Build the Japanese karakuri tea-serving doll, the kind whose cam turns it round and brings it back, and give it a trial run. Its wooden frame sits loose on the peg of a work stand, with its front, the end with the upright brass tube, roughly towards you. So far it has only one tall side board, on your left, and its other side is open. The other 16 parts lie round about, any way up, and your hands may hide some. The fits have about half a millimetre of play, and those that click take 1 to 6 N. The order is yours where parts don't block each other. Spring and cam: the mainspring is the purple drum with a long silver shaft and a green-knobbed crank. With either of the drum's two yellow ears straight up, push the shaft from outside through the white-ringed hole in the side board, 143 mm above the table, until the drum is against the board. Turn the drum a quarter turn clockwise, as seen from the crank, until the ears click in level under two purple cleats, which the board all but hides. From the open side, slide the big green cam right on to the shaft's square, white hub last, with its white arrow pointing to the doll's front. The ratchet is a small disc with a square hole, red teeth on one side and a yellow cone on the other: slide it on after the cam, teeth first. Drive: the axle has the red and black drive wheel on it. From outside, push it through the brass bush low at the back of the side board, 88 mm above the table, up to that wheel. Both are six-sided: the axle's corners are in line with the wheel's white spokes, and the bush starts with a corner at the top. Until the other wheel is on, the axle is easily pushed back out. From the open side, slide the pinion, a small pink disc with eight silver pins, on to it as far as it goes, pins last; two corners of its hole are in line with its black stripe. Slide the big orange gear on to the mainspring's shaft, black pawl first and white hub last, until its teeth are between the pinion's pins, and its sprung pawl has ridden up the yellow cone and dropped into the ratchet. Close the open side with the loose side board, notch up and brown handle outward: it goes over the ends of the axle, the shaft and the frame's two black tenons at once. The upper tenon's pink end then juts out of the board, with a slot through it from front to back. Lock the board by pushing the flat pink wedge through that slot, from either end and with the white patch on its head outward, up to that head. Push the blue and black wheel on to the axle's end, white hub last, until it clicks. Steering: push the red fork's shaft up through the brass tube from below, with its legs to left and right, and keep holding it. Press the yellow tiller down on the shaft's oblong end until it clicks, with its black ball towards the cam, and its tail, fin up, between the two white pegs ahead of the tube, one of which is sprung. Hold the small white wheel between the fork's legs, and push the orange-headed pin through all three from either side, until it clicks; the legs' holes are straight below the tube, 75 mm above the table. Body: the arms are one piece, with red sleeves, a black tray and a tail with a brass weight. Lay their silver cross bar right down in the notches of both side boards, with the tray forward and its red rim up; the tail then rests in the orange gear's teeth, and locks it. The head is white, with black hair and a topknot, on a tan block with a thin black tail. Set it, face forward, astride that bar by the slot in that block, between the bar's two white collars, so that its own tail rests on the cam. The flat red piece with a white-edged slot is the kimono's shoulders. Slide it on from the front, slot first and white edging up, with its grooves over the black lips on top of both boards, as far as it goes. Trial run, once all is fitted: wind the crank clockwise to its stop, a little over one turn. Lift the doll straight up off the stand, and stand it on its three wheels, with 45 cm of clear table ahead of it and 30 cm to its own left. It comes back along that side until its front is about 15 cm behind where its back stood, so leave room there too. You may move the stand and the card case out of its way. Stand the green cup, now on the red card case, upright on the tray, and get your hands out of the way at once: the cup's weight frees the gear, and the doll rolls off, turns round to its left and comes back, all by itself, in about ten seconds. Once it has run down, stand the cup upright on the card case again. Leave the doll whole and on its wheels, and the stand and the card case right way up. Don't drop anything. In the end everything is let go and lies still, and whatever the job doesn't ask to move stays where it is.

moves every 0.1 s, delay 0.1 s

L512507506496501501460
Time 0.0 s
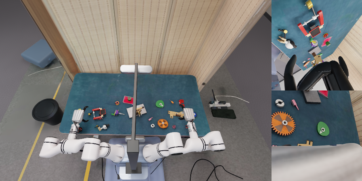C557 R603781370441566547506446584105e624712290 L404782365568561540496449586103e384714289

L524515511492502503460
L528515512491503502484
L527515513491503501500
L528516514491503502500
L528515513491502502500
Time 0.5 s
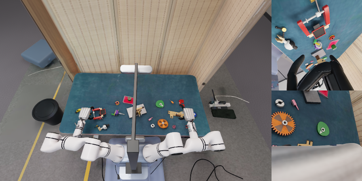C557 R603781370441566547506446584105e624712290 L415790370565570529502461592063e385713295

L529515512491502501500
L531516513491503501500
L530516513491503501500
L530516513491503502500
L531517513491503502500
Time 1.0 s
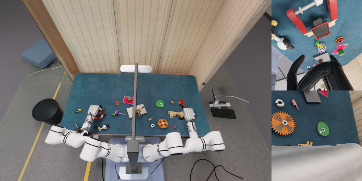C557 R603781370441566547506446584105e624712290 L428798377562577514507476597063e388713306

L531515512491503501500
L530516512491502501500
L530516512491502502500
L528515511492503502500
L518508508495502500500
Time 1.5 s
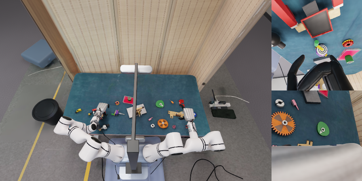C557 R603781370441566547506446584105e624712290 L442807383559581499512493599063e396714320

L514507506496501500500
L513508506496501502500
L515507506496502501500
L511506505496501500500
L508505505
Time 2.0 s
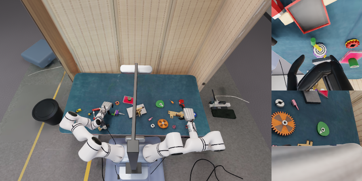C557 R603781370441566547506446584105e624712290 L450811386557582490514502599063e402714328

L508503504498501501500
L507503503
L507503503498501500500
L506504503
L506503503498501501500
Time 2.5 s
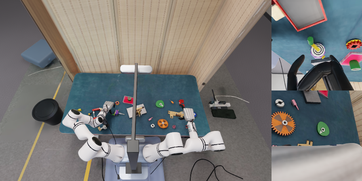C557 R603781370441566547506446584105e624712290 L453813388556582487515505599063e406714331

L504502501
hold
hold
hold
L504508498
L507513498
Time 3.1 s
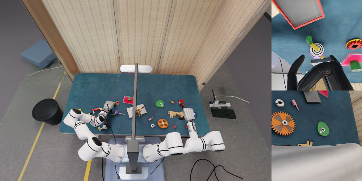C557 R603781370441566547506446584105e624712290 L454814388556582486516506599063e407714332

L508513497
L507510498
L506508498
L505507498
L504506499
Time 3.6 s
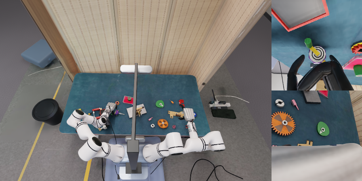C557 R603781370441566547506446584105e624712290 L458819387556582485516507599063e410719333

L502504500
L502504500
L503505499
L503504499
L502502500
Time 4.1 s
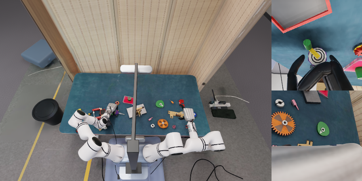C557 R603781370441566547506446584105e624712290 L459821386556582485516507598063e411722333

L500501500501499500488
L500500500501499500488
hold
hold
hold
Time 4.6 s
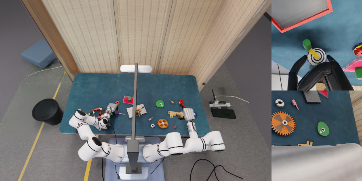C557 R603781370441566547506446584105e624712290 L459822387556582487515506599050e412723333

hold
L500501500500500500460
L501501500500500500460
L501501500500500500461
L500501500500500500461
L500501500499500500461
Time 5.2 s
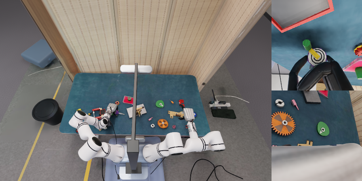C557 R603781370441566547506446584105e624712290 L459822387556582487515506599044e412723333

hold
hold
hold
hold
L500489499
L500476499
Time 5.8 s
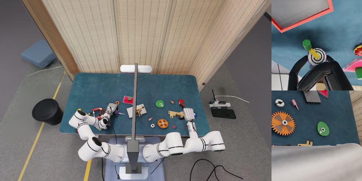C557 R603781370441566547506446584105e624712290 L459821386556582486515507599044e412722333

L499472503500496500490
L498475505500492499490
L498483502498489499490
L497488502497486499490
L497492501496484498490
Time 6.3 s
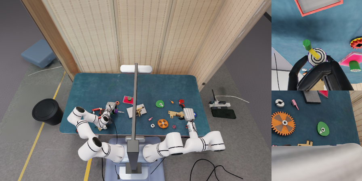C557 R603781370441566547506446584105e624712290 L458811386558581491499511599044e413714336

L497495501495483498490
L497497500495482499490
L497496500496482499490
L497497500497481500490
L497498500498481500490
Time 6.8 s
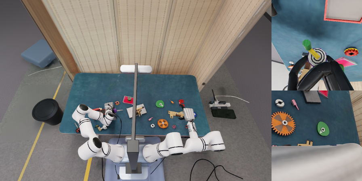C557 R603781370441566547506446584105e624712290 L455810385561580503470519594044e419713340

L499499499499482501490
L498499498499481502490
L499499497500481503490
L498500497500481503490
L498500496500481503490
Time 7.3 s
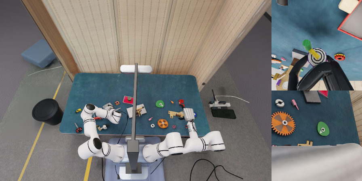C557 R603781370441566547506446584105e624712290 L453810384552582523437519575044e430718343

L498500496500481503490
L498501494500482503490
L498501492500481503490
L497502487501481503490
L497503485502481503490
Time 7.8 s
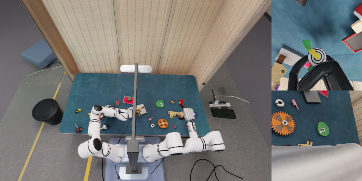C557 R603781370441566547506446584105e624712290 L451810380537584541414515548044e442724343

L496503482502481503490
L497503481502481503490
L496504480501482503490
L496504480502482503490
L498502488501489502490
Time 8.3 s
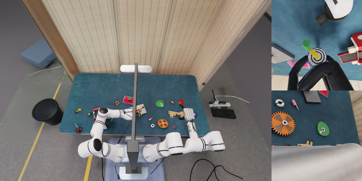C557 R603781370441566547506446584105e624712290 L448812371516583554402509516044e450730341

L499504490500492501490e511497501
L498505491502490501490e512496501
L498504493501492501490
L499505496501495501490
L500506498501497501490
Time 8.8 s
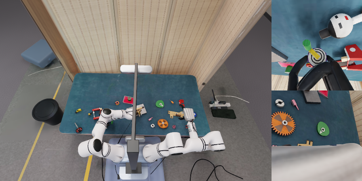C557 R603781370441566547506446584105e624712290 L447814366507583556400507502044e455731340

L501507498500498500490
L501507498500498500490
L500506498501498501490e509498499
L501505499501498501490e509496500
L501502501
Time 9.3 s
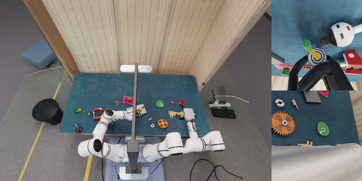C557 R603781370441566547506446584105e624712290 L447818365504582557400506499044e457733339

hold
hold
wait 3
L500503500
L500506500
L500505500
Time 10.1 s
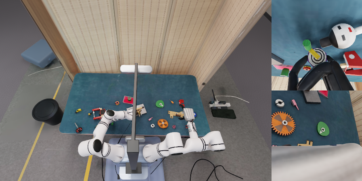C557 R603781370441566547506446584105e624712290 L447819365503582557400506498044e459733339

L500504501
L500505501
L500505501
L500505500
L500503500
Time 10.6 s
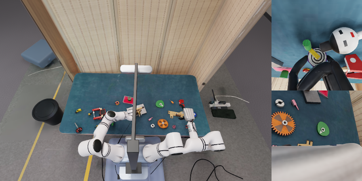C557 R603781370441566547506446584105e624712290 L447822365503582557400506498044e461734338

Le502496502
L500500500
hold
hold
hold
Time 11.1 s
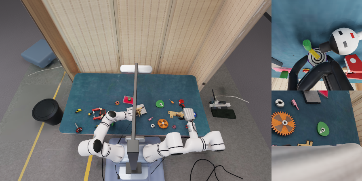C557 R603781370441566547506446584105e624712291 L447822365503582557400505498044e461734338

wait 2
R487507501494500499460 L500500499500500500517
R473514501489500499460 L500499499500500501517
R467514501488499501460 L499499499500500501513
R469514501488499500460 L500499500500500500511
R468514502487499499460 L500499500500500500510
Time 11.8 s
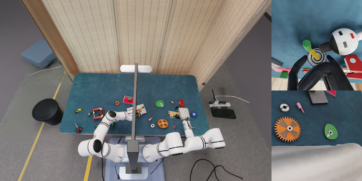C557 R592787370444575535505461592027e623709296 L447822365503582557400505498052e461734338

R468512502488499500476 L499500500500500500506
R468512503488499501500
R467514504486499501500
R473510504489498502500
R473510506489497503500 L500495497e499492504
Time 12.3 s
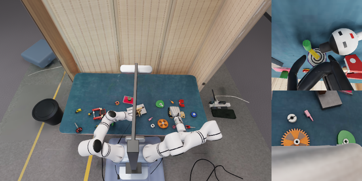C557 R577794372443581516503483598000e620707307 L447822365503582557400505498055e461733339

R472513509486496502500 L499490494e496488507
R477506507491496502500 L501492497
R481506508490496502500 L497490495
R478512511485495503500 L495486491501499500500
R471512516486492505500 L485484489501495500477
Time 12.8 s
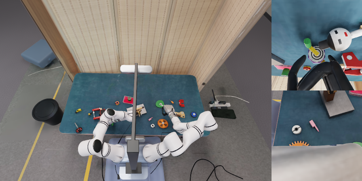C557 R567799375440580496497503600000e615702318 L446817362503582558400505498055e458729341

R473516515486492505500 L478486490502493500477
R485511509492496503500 L485491495501496500491
R487512509493496503500 L481495496502495500500
R482519510491494505500 L471496496504491501500
R482516511493493505500 L471497496503492501500e481492503
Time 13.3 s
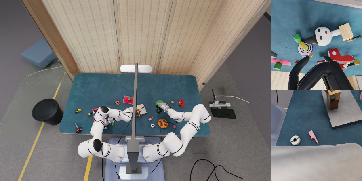C557 R554808382435571472484523596000e607702328 L434812358495579562401505485036e447725343

R485518510493494505500 L471498496504492501500e482493502
R484522512493494506500 L468499495505490502500
R483523511493493506500 L466499494504490503500
R484521509494494505500 L468499493504491503500
R485520509495495505500 L466499491506490504500
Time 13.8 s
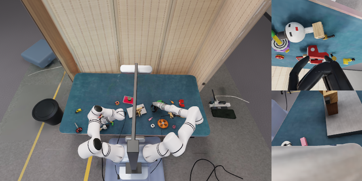C557 R546817386433561457471531590000e603715331 L420812356482574565404503471036e437724343

R486519507496496505500 L468500490505491504500
R488517505497498504500 L470502487505491504500
R489516503497498502500 L470503484506490505500
R489514502498498502500 L473503483505491504500
R493507501 L475504481505492504500
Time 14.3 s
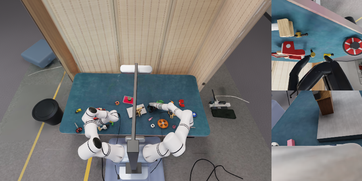C557 R540827389433554449462535586000e595730332 L403812349464564568411499454036e428726340

R499502501 L475505478505491504500
L478506478504492504500
L486504488502495502500
L490504489502496501500
L489504489503496502500
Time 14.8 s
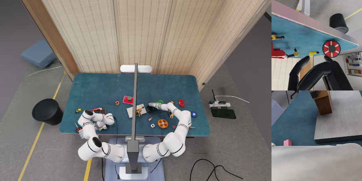C557 R539828389432553449462535586000e593733332 L393814341452556567418498443036e422729336

L490504488502496502500
L492503491502497501500
L493503493502497501500
L495502494
L495502495501498501500
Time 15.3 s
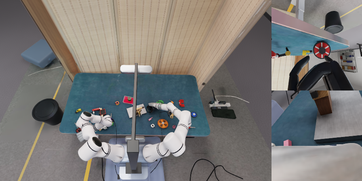C557 R539828389432553449462535586000e593733332 L388815336446552566422498438036e419731334

L495502495
L495502495501498501500
L496502495502498501500
L498501497
hold
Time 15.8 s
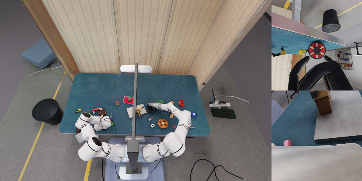C557 R539828389432553449462535586000e593733332 L385816333443549566424498435036e418732333

hold
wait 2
R496500499
R493500497
R491500495
R492500496500500499500
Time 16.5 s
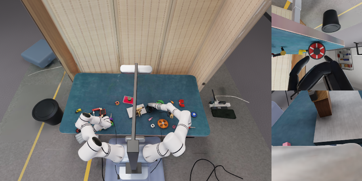C557 R537828389432552449462535586000e593732332 L386816333443549566424498435036e418732333

R493499496
R492499494500501500500
R489499492499502500500
R487499490499503501500
R484499488499502501500
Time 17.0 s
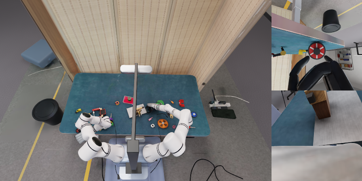C557 R535828388431555453468534588000e594729333 L386816333443549566424498435036e418732333

R481499486498502502500
R479499485498502502500
R479500483498502503500
R500500500500500500500
R500500500500500500500
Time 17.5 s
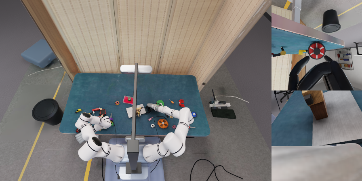C557 R533827387429556456471534590000e594726335 L386816333443549566424498435036e418732333

R500500501500504501500
R497500497
R500500499
hold
hold
